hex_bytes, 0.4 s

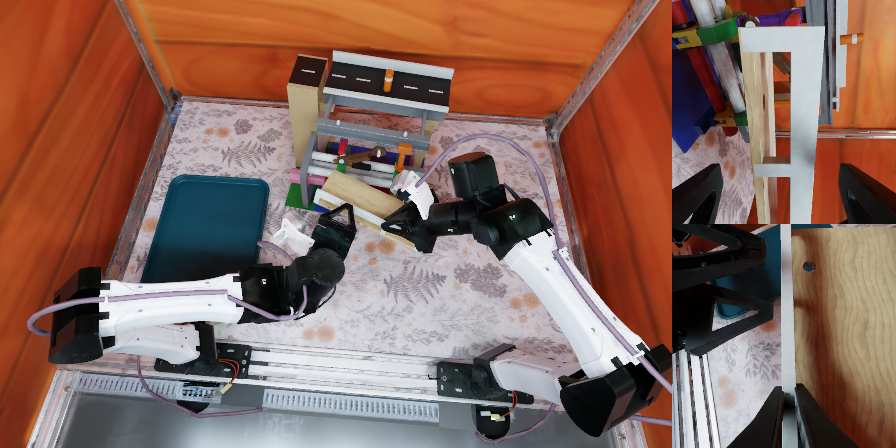R 108 674 356, -78 60 21, 40 20 90, 7. L 24 673 367, 37 21 90, 20 -97 15, 64. Camera 940, 1 88 47, 100 -2 0

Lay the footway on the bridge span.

800800800800800800FFF80A7B287881680F83347E
